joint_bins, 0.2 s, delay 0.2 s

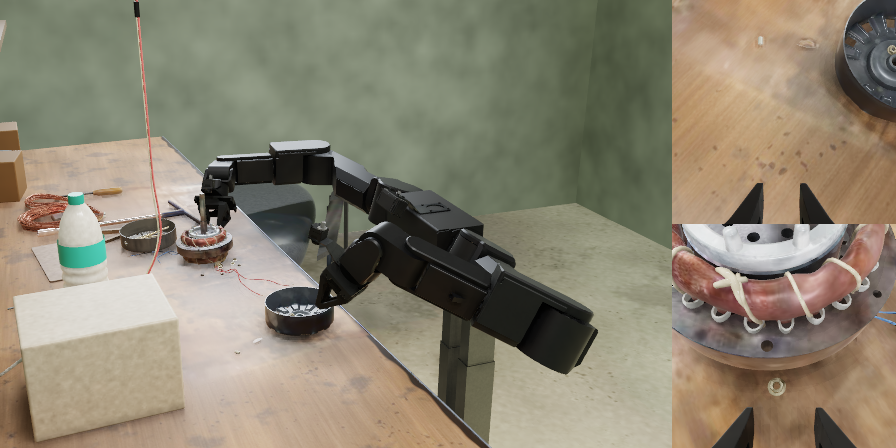R joints -106 75 105 -74 -98 66 46, 541 -390 33, 31 67 -67, 90 -43 -1, 29. L joints 120 -80 -92 109 112 -17 -75, 473 306 142, 41 -49 -77, -77 -64 -1, 18. Torso joints 80. Base. Camera 885 1508 750, -32 -88 -34, -94 34 0

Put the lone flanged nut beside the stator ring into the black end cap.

130 128 127 125 132 125 124 77 128 128 128 128 128 128 128 46 128 128 128 128
